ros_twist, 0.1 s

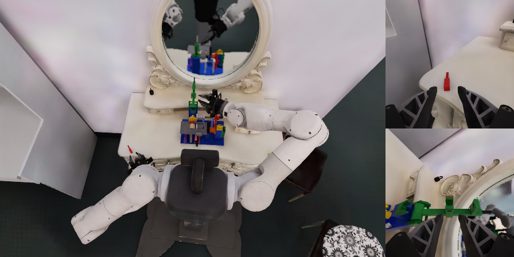R 490 -1 275, 57 74 -36, 53 1 85, 26. L 240 359 43, 75 55 -38, 58 -82 -4, 32. Camera -199 12 1242, 47 2 -88, 6 -100 1

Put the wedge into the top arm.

right_twist: {linear: {x: 0.000, y: 0.000, z: 0.000}, angular: {x: 0.00, y: 0.00, z: 0.00}}
right_gripper: {position: 0.026}
left_twist: {linear: {x: 0.013, y: -0.010, z: -0.014}, angular: {x: 0.01, y: -0.02, z: -0.03}}
left_gripper: {position: 0.032}
